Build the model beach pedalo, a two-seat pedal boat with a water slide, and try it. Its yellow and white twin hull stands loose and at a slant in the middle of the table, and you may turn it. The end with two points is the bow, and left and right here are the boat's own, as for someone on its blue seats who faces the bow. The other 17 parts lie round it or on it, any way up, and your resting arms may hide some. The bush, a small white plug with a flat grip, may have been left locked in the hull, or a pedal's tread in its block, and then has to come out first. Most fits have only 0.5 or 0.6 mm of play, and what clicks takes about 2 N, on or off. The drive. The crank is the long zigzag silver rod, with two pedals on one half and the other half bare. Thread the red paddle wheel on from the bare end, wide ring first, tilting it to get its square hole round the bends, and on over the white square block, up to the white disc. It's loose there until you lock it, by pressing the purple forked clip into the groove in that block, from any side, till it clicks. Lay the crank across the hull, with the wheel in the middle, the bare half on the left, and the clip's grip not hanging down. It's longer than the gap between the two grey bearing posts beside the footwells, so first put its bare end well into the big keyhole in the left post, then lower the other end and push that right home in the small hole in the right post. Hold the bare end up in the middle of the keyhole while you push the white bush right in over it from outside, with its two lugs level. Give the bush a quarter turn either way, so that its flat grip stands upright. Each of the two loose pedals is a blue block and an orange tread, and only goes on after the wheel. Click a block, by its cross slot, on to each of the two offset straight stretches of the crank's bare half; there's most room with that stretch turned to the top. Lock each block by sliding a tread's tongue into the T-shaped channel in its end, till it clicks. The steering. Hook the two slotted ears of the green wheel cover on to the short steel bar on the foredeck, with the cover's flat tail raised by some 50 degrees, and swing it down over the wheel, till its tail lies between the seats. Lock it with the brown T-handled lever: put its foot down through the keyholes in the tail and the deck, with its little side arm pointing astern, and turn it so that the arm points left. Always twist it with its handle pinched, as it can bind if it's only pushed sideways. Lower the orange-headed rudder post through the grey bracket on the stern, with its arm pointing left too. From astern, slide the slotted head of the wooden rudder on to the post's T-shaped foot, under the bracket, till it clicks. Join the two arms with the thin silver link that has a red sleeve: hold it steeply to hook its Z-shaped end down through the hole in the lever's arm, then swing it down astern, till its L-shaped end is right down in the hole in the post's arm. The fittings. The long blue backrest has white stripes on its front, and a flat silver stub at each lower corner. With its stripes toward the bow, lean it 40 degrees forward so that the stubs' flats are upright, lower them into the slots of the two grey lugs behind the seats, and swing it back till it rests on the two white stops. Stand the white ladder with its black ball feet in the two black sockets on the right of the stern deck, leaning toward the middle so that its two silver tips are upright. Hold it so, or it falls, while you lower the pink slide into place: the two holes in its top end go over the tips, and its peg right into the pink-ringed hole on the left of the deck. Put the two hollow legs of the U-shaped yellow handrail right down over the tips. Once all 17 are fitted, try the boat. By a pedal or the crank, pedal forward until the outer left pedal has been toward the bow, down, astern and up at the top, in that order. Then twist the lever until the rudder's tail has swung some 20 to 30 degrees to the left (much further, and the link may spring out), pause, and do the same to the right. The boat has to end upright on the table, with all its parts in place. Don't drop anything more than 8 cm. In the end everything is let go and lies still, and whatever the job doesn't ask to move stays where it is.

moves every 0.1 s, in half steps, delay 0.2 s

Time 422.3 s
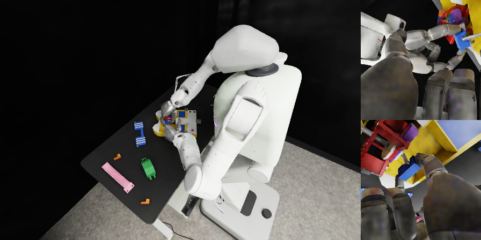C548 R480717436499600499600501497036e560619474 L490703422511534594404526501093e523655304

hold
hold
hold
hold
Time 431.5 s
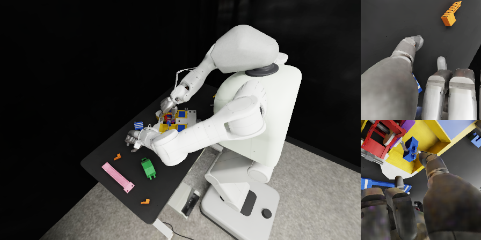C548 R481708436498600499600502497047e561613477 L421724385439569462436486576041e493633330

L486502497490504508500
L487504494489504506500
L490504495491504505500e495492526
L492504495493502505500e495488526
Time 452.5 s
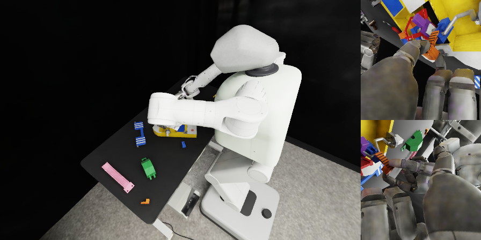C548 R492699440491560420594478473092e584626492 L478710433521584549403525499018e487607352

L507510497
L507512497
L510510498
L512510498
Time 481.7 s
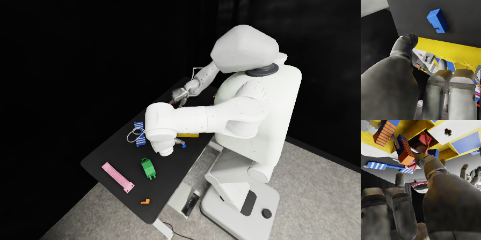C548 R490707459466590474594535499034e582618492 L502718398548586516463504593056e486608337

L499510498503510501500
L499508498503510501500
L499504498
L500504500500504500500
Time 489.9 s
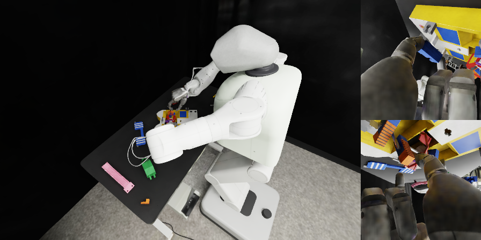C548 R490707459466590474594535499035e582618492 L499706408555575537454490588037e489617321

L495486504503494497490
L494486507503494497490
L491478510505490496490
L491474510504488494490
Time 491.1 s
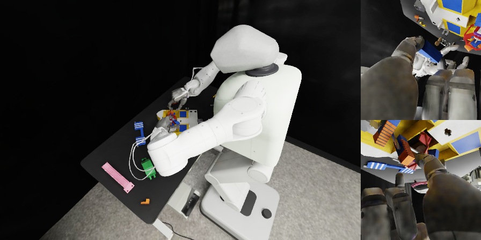C548 R490707459466590474594535499035e582618492 L494693413554564554437489577037e492616312

L488476507505490496490
L488476509504488494490
L488474507506490493490
L489474504506490493490
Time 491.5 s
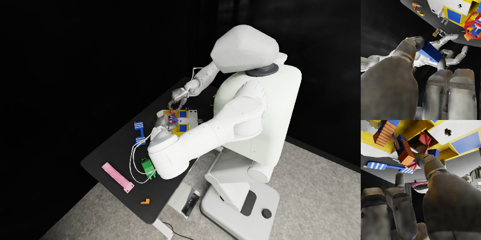C548 R490707459466590474594535499035e582618492 L492688414552560561430489571037e493616309

L489474504504490494490e510504481
L487474505504490494490e510506481
L488478502503490492490
L489478504506490493490
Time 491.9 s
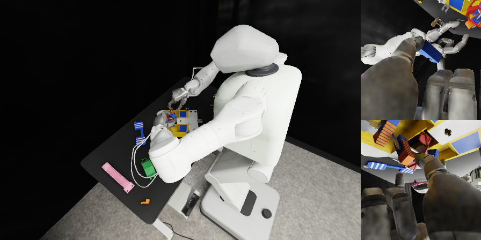C548 R490707459466590474594535499035e582618492 L490683415550556566425489566037e495616307

L489476504506490493490
L488474502504490494490
L486474503504490494490
L486474503505490492490
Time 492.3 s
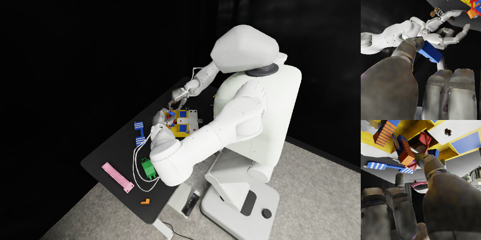C548 R490707459466590474594535499035e582618492 L487677416548550572420491559037e496615305

L486474503505490492490
L488476502504490494490
L487476501506490493490
L485474501506490493490
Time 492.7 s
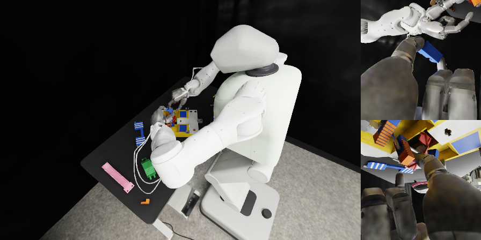C548 R490707459466590474594535499035e582618492 L485672417545546577416494554037e497614303

L487474501505490492490
L487474501505490492490
L485476499506490493490
L485476501504490494490
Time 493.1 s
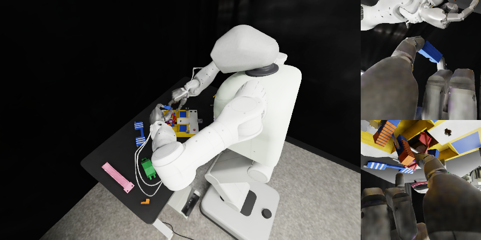C548 R490707459466590474594535499035e582618492 L482667417541539582411497546037e498613301

L487476501503492492490
L487474499505492492490
L486476497505490492490
L487476499505490492490
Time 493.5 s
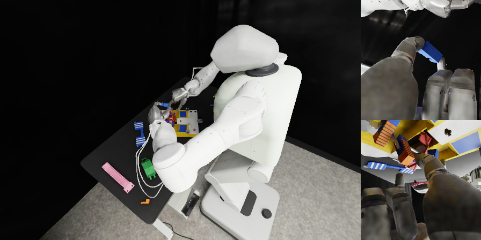C548 R490707459466590474594535499035e582618492 L479661417538534586409501540037e499612299

L487474499505492492490
L487476499505492492490
L489478498505492492490
L488476496505492492490
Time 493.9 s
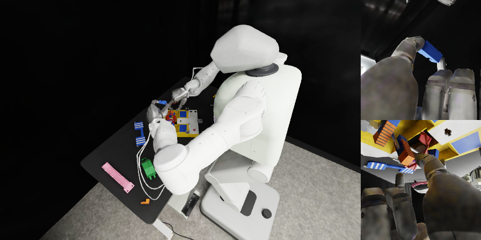C548 R490707459466590474594535499035e582618492 L477657417535529589406505535037e500612297

L486474497505492492490
L486474497505492492490
L486476497505492490490
L488478496505492492490
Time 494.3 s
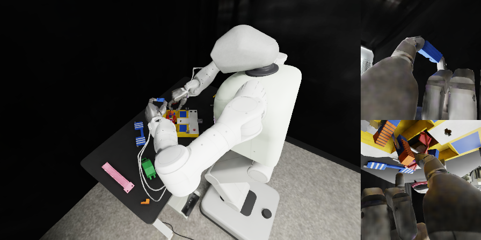C548 R490707459466590474594535499035e582618492 L474651416531523592405510529037e501611296

L488478496505494492490
L487476494507494491490
L487476494507492489490
L488476496505492490490
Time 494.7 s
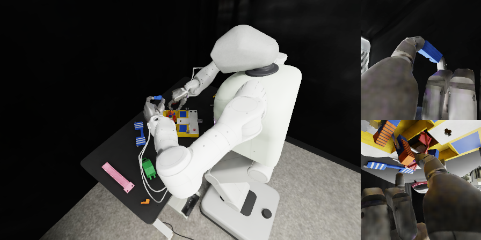C548 R490707459466590474594535499035e582618492 L471646415527517595404516525037e502610294

L485474495505492492490
L488478496505494492490
L490480495505496492490
L489478493507494489490
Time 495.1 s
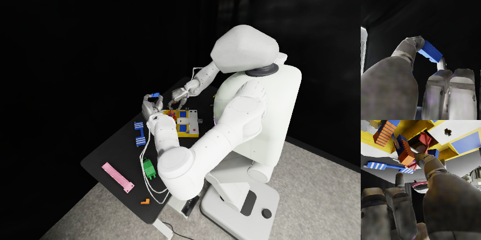C548 R490707459466590474594535499035e582618492 L469642414524512596405521521037e503609293

L487476494507494489490
L487476494507494489490
L487474494507494489490
L490482495505496492490
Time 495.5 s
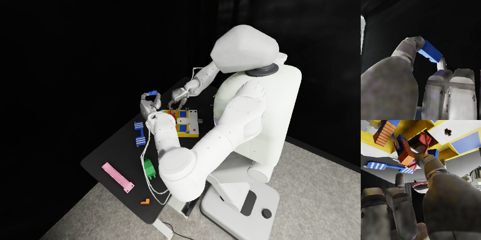C548 R490707459466590474594535499035e582618492 L466637413520506598406528518037e504608292

L490482495505496492490
L489476493507496489490
L488474492508496488490
L486476492508496488490
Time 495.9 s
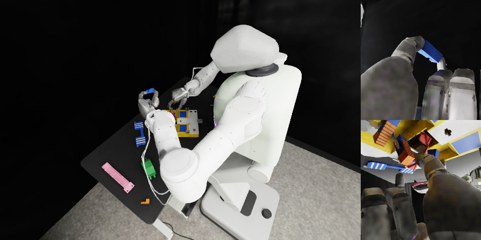C548 R490707459466590474594535499035e582618492 L463632412517499599408535516037e505608290

L486476492507496489490
L492484495503496492490
L492484495505496492490
L489478493508496488490
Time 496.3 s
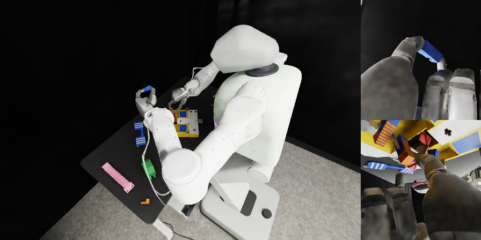C548 R490707459466590474594535499035e582618492 L461628411514494599410541515037e506607289

L486476492508498488490
L486476492508498486490
L486478492508496488490
L488478492508496488490
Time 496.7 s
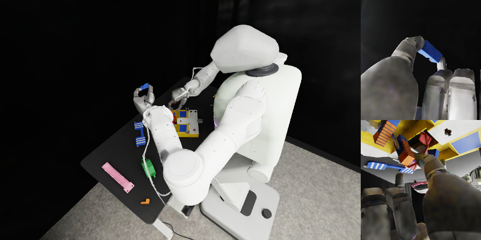C548 R490707459466590474594535499035e582618492 L458623409510486599414549516037e507606288

L486476492510498486490
L486476492510498486490
L486478490510498486490
L489484493507498489490
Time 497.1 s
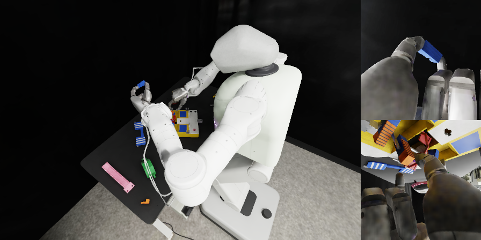C548 R490707459466590474594535499035e582618492 L455619407506479598419556517037e508606287

L487484494508498488490
L485480493511498483490
L484478491511498483490
L486482490510498486490
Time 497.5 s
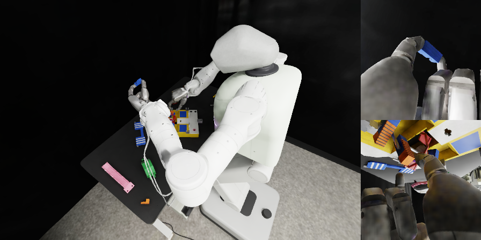C548 R490707459466590474594535499035e582618492 L453615406502472596425563520037e509605287

L482484492511498483490
L479484491511498479490
L479484491511498479490
L490492495507500489490
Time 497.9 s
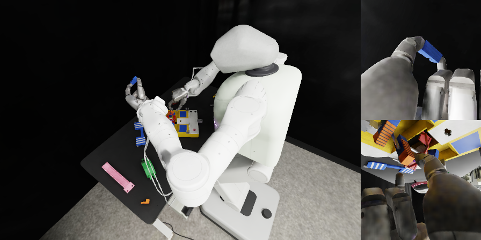C548 R490707459466590474594535499035e582618492 L449611404497465593434571524037e509605287

hold
hold
hold
L488498496506498487490
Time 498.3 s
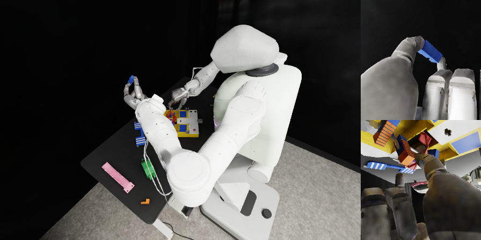C548 R490707459466590474594535499035e582618492 L448610404495462592438574526037e509605287

L477498491513498474490
L483498494511500479490
L483506496507500480490
L479512495509498473490
L484510497509498477490
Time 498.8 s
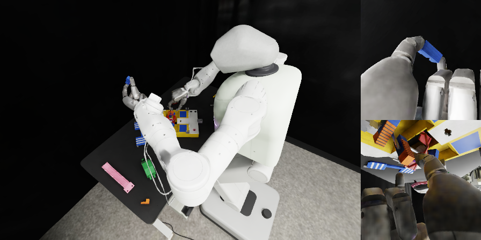C548 R490707459466590474594535499035e582618492 L443611402487457589451581532037e509605287

L489514498506500481490
L489520498505500479490
L487524499506500476490
L492516501503500484490
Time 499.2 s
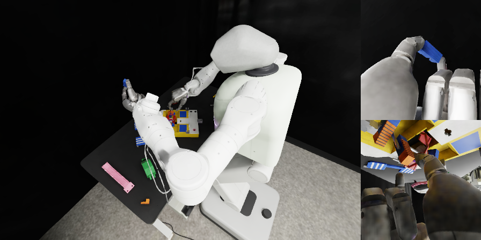C548 R490707459466590474594535499035e582618492 L441613401479455587463586535037e508605287

L496518500501500487490
L494524500503500484490
L494528500504500481490
L494526502504500481490
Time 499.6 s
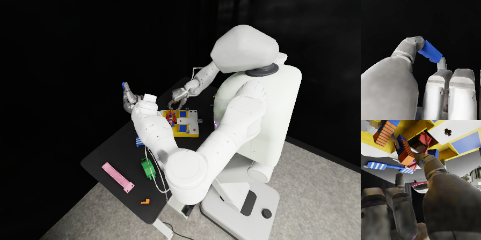C548 R490707459466590474594535499035e582618492 L438618401473457586476590537037e507605288

L496516501502500489490
L498518501500500489490
L498526501499500487490
L498530501499500485490
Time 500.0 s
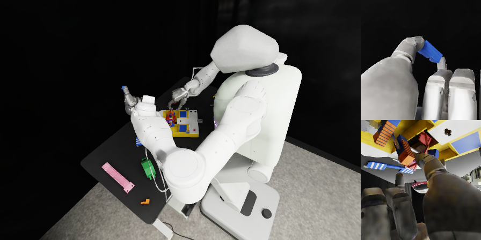C548 R490707459466590474594535499035e582618492 L438622401469458585484591539037e507606289

L498530501501500485490
L499528503501500485490
L501516502500500489490
L501518502499500492490
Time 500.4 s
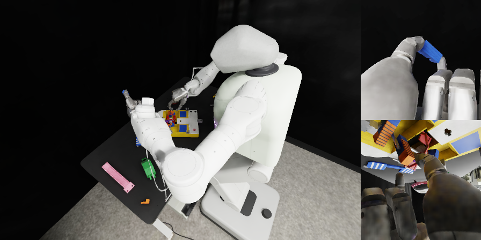C548 R490707459466590474594535499035e582618492 L437628402464462585494592539037e506606289

L503526501500500489490
L503530501499500485490
L503528501499500485490
L503528501499500487490
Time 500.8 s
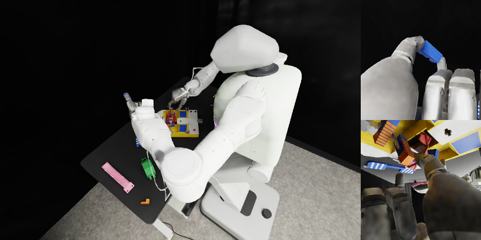C548 R490707459466590474594535499035e582618492 L438633402461465585503592539037e506607290

L503526501499500487490
L503526503499500487490
L505528502499500487490
L507528502498500488490
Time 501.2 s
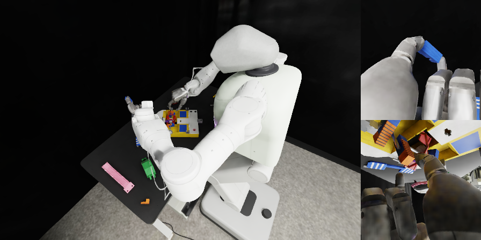C548 R490707459466590474594535499035e582618492 L438638402458469585511592539037e505607291

L507528502498500488490
L507528502499502487490
L507528502499502487490
L504520500499500492490
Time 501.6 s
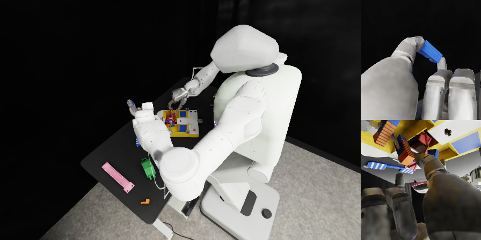C548 R490707459466590474594535499035e582618492 L440645403456474586520590538037e504608292

L504520500499500492490
L507526502498500488490
L509528501498500488490
L509528501498502490490
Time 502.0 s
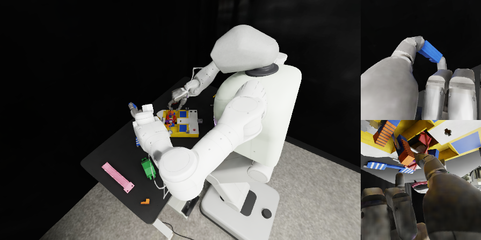C548 R490707459466590474594535499035e582618492 L441650403454478586527589537037e504609292

L509528501498502488490
L510528503498500488490
L509524501498500490490
L509524501498500490490
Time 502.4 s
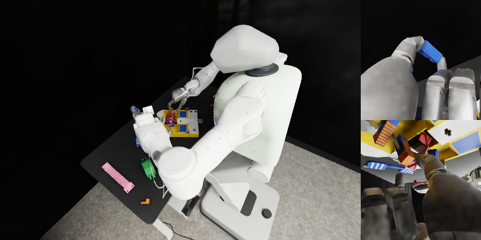C548 R490707459466590474594535499035e582618492 L443655403453483587534587535037e503609293

L511526500498500488490
L513526501498502488490
L511526500498502490490
L511526500498500490490
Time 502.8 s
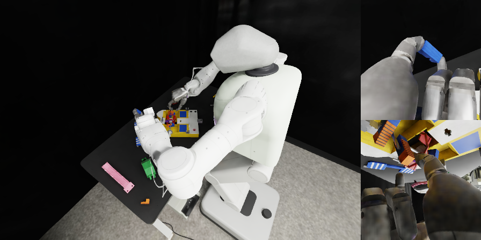C548 R490707459466590474594535499035e582618492 L445660403453488587541584534037e503610294

L513526501498500488490
L513526501498502488490
L506516500500500494490
L508516499500500494490
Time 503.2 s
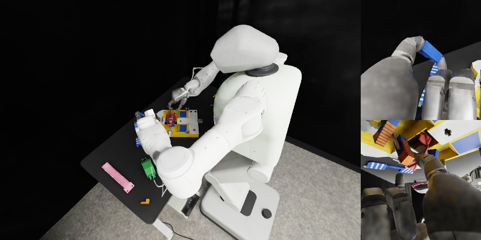C548 R490707459466590474594535499035e582618492 L447666403453493588548581533037e502611294

L513522499498502490490
L513526501496502489490
L513524501496500491490
L515524501498500490490
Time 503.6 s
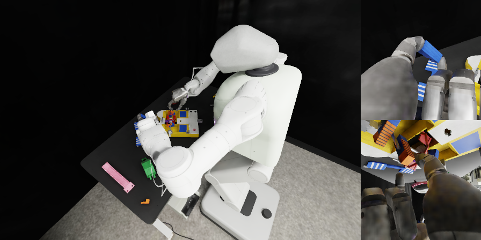C548 R490707459466590474594535499035e582618492 L449669403453496588553579532037e502611295

L515526499498500488490
L515526499498502488490
L511518500500502494490
L511516500498500494490
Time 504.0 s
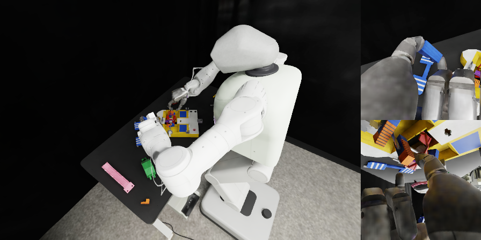C548 R490707459466590474594535499035e582618492 L453675403453502588560575530037e501612296

L515520499496500491490
L516524498498502488490
L517524500498502490490
L517524500498500490490
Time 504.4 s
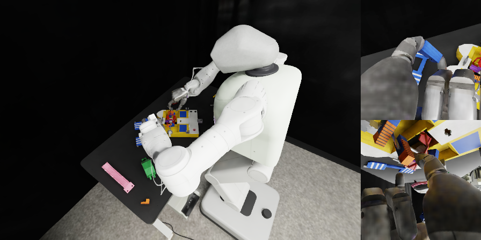C548 R490707459466590474594535499035e582618492 L455679403454506589564571528037e501613297

L516524498498500488490
L516524498496502489490
L513518499497502493490
L513516499499500492490
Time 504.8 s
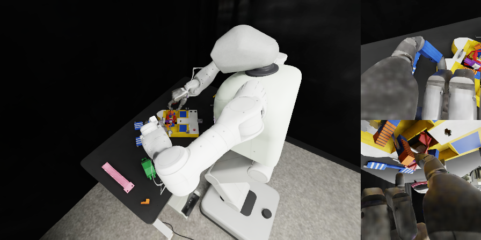C548 R490707459466590474594535499035e582618492 L459684403456511589570567526037e500614297

L516520498498500490490
L519522499496502491490
L519522499496502491490
L519522499498500490490
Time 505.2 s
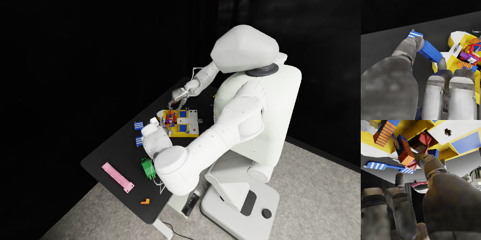C548 R490707459466590474594535499035e582618492 L462688403457515589574563525037e500615298

L518524497498500490490
L518522497498502490490
L515518499497502493490
L516518498496500491490
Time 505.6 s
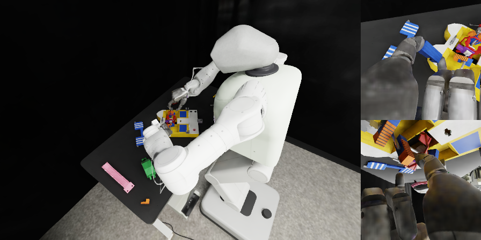C548 R490707459466590474594535499035e582618492 L466692402459520589578557524037e500616299

L518520497496500491490
L520520497496502491490
L520520497498502490490
L520522497498500490490
